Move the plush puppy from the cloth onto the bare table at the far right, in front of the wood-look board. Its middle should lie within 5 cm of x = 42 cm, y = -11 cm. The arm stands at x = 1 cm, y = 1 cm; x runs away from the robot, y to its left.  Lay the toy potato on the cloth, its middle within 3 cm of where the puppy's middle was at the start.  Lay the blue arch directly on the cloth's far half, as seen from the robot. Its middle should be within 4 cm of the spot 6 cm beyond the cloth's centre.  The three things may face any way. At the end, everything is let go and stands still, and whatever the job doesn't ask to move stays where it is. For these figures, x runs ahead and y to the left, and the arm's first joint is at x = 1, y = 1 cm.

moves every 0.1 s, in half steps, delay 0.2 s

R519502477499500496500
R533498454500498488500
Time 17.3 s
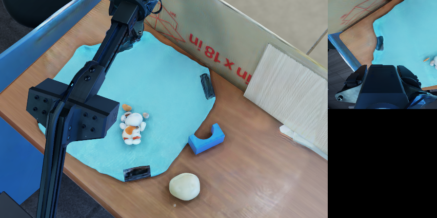C564 R479684378468594507465481592056

R527496463500496490500
R535486464502498489500
R541492453504498487500
R546496444502498486500
R535490464502500489500
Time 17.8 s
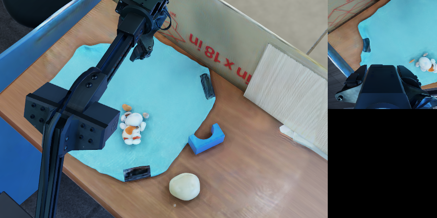C564 R484686369471596503463485592056

R535488466502498489500
R541494453502496488500
R546496444502498488500
R534492462502500489500
R534492462500498490500
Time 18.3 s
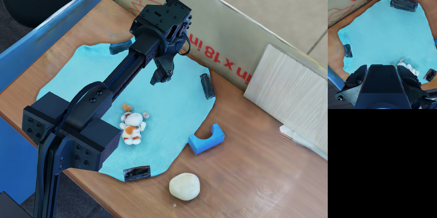C564 R494687357476597503461488591056

R541494453500496488500
R544494446502496488500
R534492462502498489500
R534492462500500490500
R541496453500496488500
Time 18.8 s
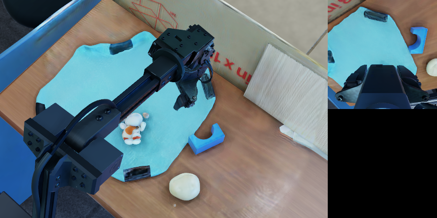C564 R503688346481598502461490591056

R544496446500496486500
R536494462500498488500
R528504471500498490500
R526516472500496488500
R524518472500496488500
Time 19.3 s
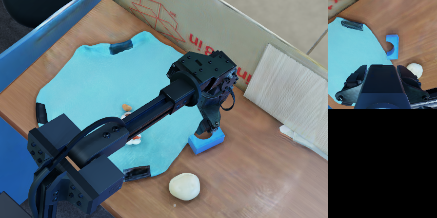C564 R512688335487599501460493591056

R521512476498496490500
R510512488498496490500
R504514497500496490500
R500512500499496492500
R500510502499496494500
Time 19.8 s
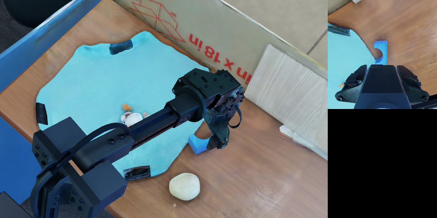C564 R516694330493600501459496591056

R501510504499496492500
R501510504499496492500
R500512502499496494500
R500508502499496494500
R500502502499496494500
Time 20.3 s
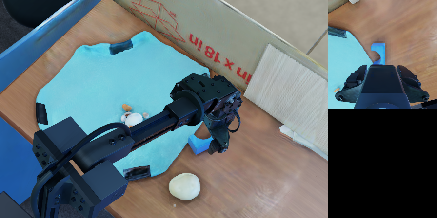C564 R517696330496600501458498591056

R501498504
R501496504
R501496504
hold
R498498502
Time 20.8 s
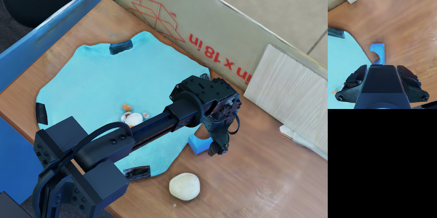C564 R517697329497600500457498590056

hold
hold
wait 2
R502516510
R503530516
R502526512
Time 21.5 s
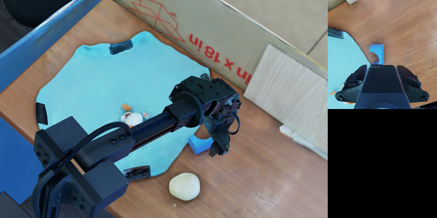C564 R518698329499600500457499590056

R499526504
R500526502
R500524500
R500520500
R500518500
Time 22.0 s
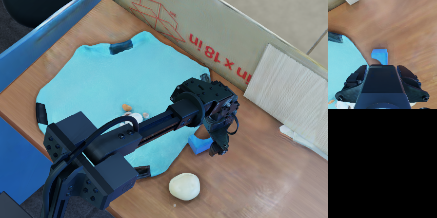C564 R518704331499600501457499590056

R498518500
R498518498
R498518498
R498512498498500502460
R498508498498500502460
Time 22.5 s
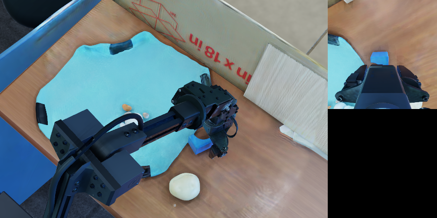C564 R518707332500600501457499590056

R498504500500500502460
R500502498500500502478
R500502498500500500486
R498502500500500500486
R500502500500500500486
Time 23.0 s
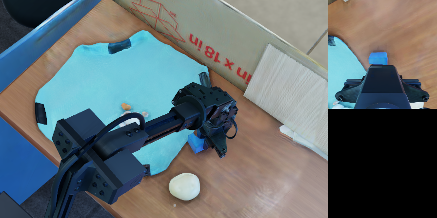C564 R518708331499600501457499590016

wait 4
R500480500
R500456500
R495430509500486500490
R490408516502470500490
R478424538506466497490
R466448554503468495490
R465470546502474498490
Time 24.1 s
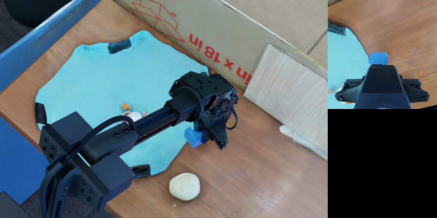C564 R516698332497600499448500585016

R461482549502474500490
R456488554500470500490
R463492548500474498490
R458496551500474500490
R452498556500470500490
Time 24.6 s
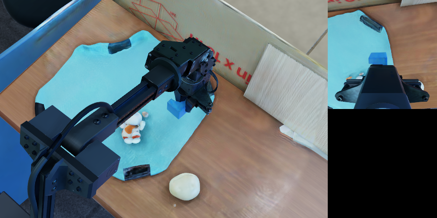C564 R508692344499600500430499572016

R461496547500474500490
R457496549500474500490
R454498556500470500490
R461498547500474500490
R460516543500474500490
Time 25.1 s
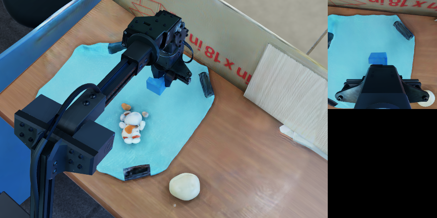C564 R498692357499600501417499555015

R463532544498470500490
R468530538498476500490
R479534520500488500490
R491534509
R497532505
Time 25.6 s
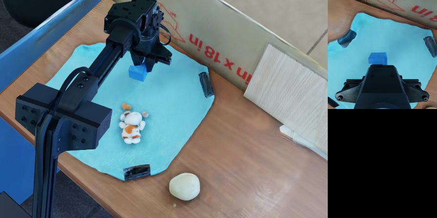C564 R489698366498600499407499537015

R498528502
R498524500
R496516503
R496512503
R498514502
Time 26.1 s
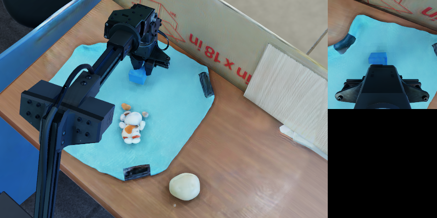C564 R489704368499600500407499537015

R500512500
R500514500
R498510500
R498502500500498500540
R500500500500498500540
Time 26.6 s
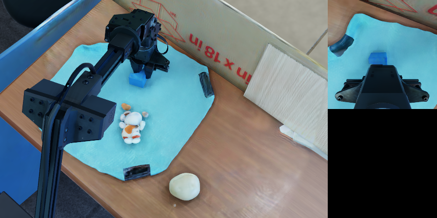C564 R489708368499600500407499536015

R498500500498498500533
R498500500500498500513
hold
hold
hold
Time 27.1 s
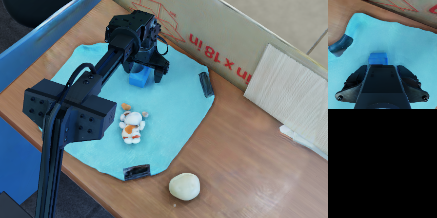C564 R489708368499600500407499536056

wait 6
R500474500
R500450502
R500422498500498500500
R499396496
R495418470504496499500
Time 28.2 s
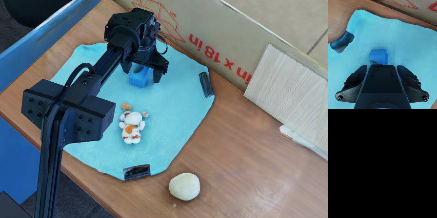C564 R488705367498600497407499536056

R491450447
R489468433
R491480433502498500500
R491486431
R490490427
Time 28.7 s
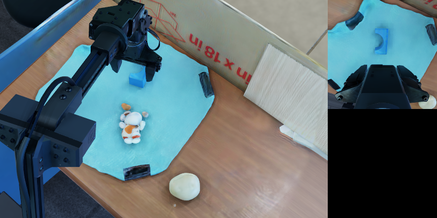C564 R485690357498600498405499530056

R498492452502502500500
R500504464502500498500
R498518464
R496520462500500500500
R501514469
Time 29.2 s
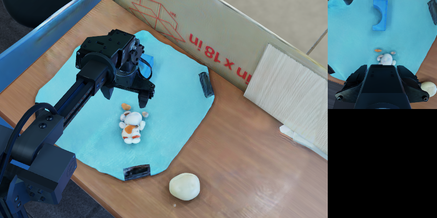C564 R482691344498600499404499528056

R503514483500500500500
R503516493
R504516497
R504516497
R504516497500500500500
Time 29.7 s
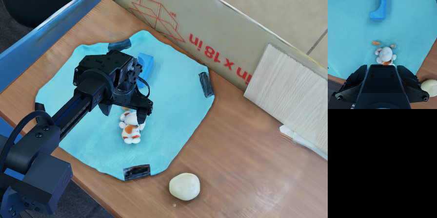C564 R481695339498600499404499527056

R504518497
R504518497
R504512497
R503506495
R504502497
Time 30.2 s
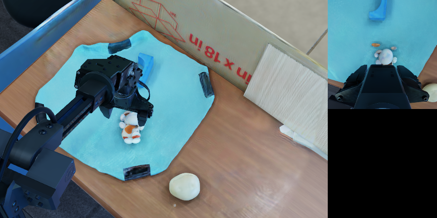C564 R482698339499600500404499527056

R504502497
R504502497
R504502497
hold
hold
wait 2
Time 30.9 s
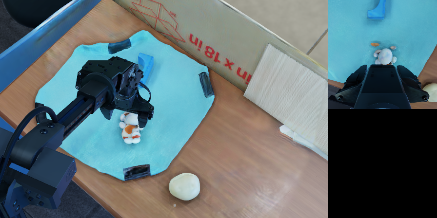C564 R482698339499600500404499527056

R504516499
R506530497
R505524495
R503520495
R502520500
R500520498
R500518500
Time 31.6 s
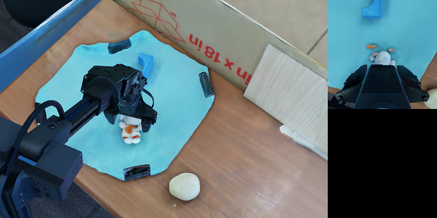C564 R483704339499600500404499527056

R500512498
R500512498
R500514500
R500516500
R500508498500498500460
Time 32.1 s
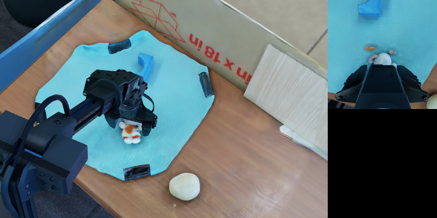C564 R483707339499600500404499527056

R500502498500498500460
R500500500500500500460
R500500500500500500464
R500500500500500500464
R500500500500500500464
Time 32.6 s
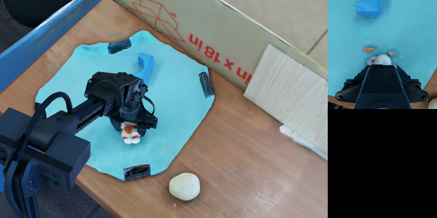C564 R483709339499600500404499527037

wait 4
R500478500
R500456500
R510430498500514500490
R522408498504528499490
R550426498506530497490
R568458493504526497490
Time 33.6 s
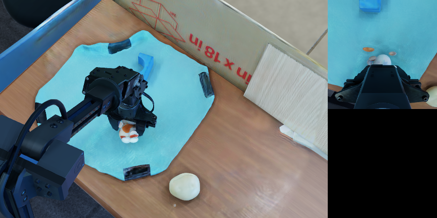C564 R483702337497600497405498530037

R571476487502528500490
R572486484500526500490
R574494484500526500490
R576498484500526500490
R576500482498526500490
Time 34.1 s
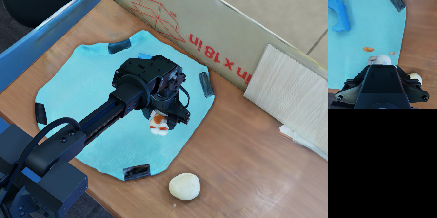C564 R499692335499600501413499550037

R576500482498526500490
R576502482500526502490
R574500482500526500490
R574500480498526500490
R574502482498526502490
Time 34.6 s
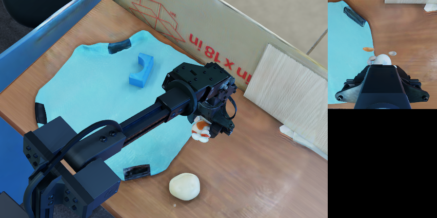C564 R518692332499600501425499566037

R570520483500526502490
R564538484500528500490
R554542485498526502490
R531524491498516502490
R514526496500506500490
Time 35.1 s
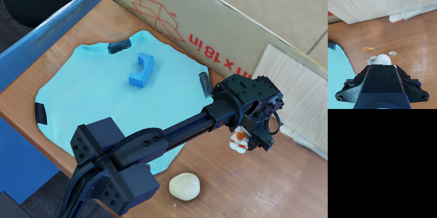C564 R534696328498600500440499580037

R506532499
R504536499
R502532500
R502524500
R502518500
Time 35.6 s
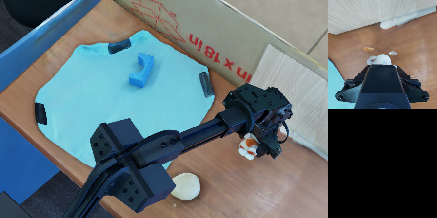C564 R538703328499600501443499582037

R500518498
R500516498
R500516498
R500514500
R500512500
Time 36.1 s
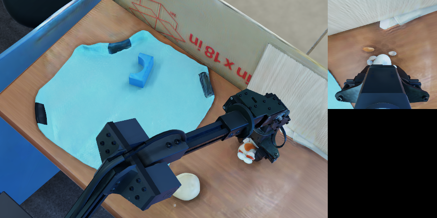C564 R538708328499600501443499582037

R502506498498502500520
R500502498500502500520
R500500500500502500516
hold
hold
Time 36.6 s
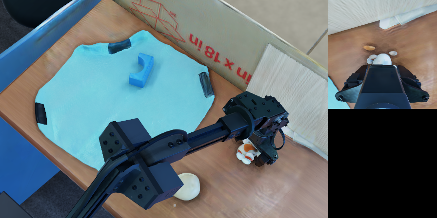C564 R538710328499600501443499582055

hold
hold
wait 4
R500476500
R500450500
R498424498500510500500
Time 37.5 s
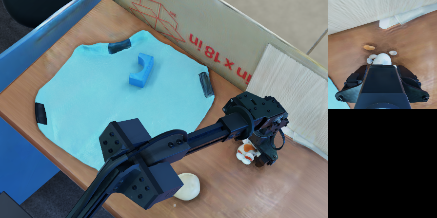C564 R538710328498600500443499582056

R500400500502518498500
R473412486503518495500
R447434470503518495500
R435462464502516498500
R436482466502514498500
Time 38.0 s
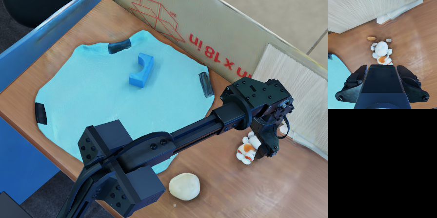C564 R534693325497600500454499589056

R445492472502512498500
R445492472500512498500
R440492469502514498500
R445492472502510498500
R452504477502510498500
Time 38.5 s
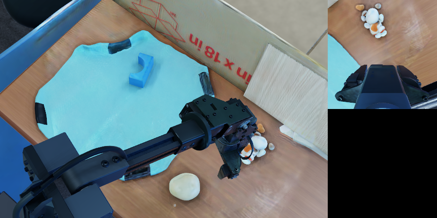C564 R519691316497600499468500595056

R461516482502510498500
R467518485500508498500
R474514488500506498500
R485516496502506498500
R494516501502506498500
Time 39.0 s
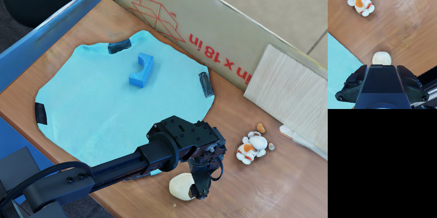C564 R509694310497600499479500598056

R498514502
R498516502500502500500
R498516502500504500500
R496518503
R496516503500504500500
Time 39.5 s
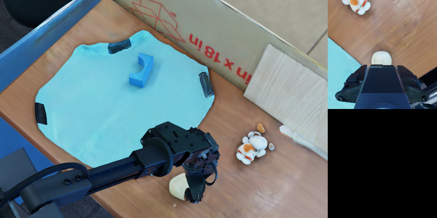C564 R508696309500600501485499599056

R496510501
R496506501
R498502502
hold
R498502502
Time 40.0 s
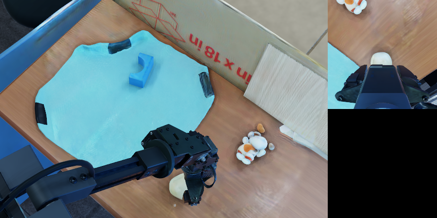C564 R508699309500600501488499599056

R498502502
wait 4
R498516500
R496528501
R494524499
R496520499
R498520498
R498520498
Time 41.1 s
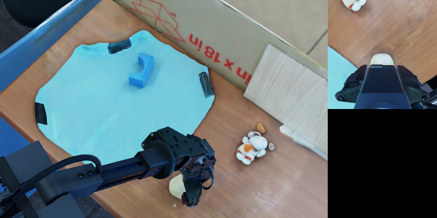C564 R508703310500600501487499599056

R498518498
R500510500
R498510498
R500514500
R498516498
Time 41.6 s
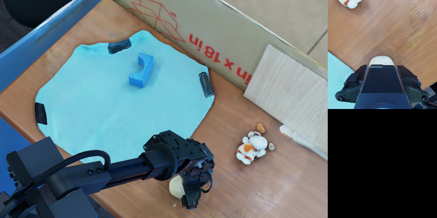C564 R508707310500600501487499599056

R498510498498500502460
R500504500498500502460
R500500500500500500460
R500500500500500500460
R500502500498500502460
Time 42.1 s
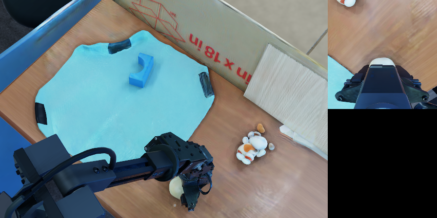C564 R508709309500600501487499599045

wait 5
R500478500
R498456498
R495430509502484498490
R495408521505468493490
R480426540505462493490
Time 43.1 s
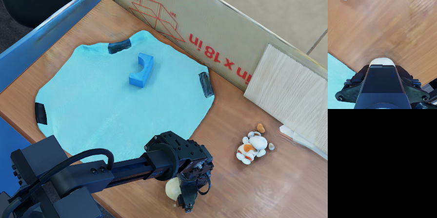C564 R506706309495600498486502599044

R466452552505466495490
R467470544504470497490
R465480546502470498490
R460486555502468498490
R462492551504472497490
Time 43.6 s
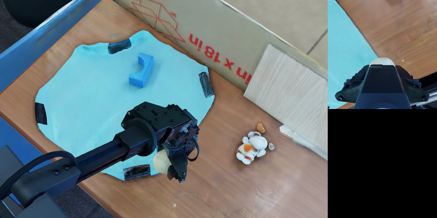C564 R500694318497600499462500592044

R459494549502472498490
R456494556502468498490
R461496549502470500490
R463512544500470500490
R463526544500468500490
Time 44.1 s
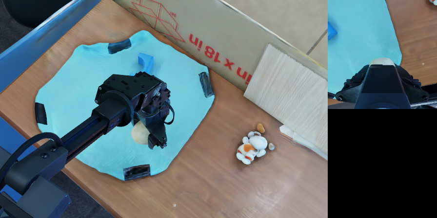C564 R490693331499600500441499581044

R468526538502472500490
R483530523502486500490
R494532513
R499532506
R499526504
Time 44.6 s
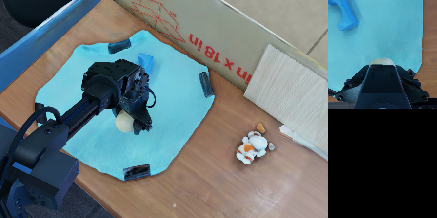C564 R484700338498600498428500569044

R499520504
R498516500
R498512500
R500512500
R500512500
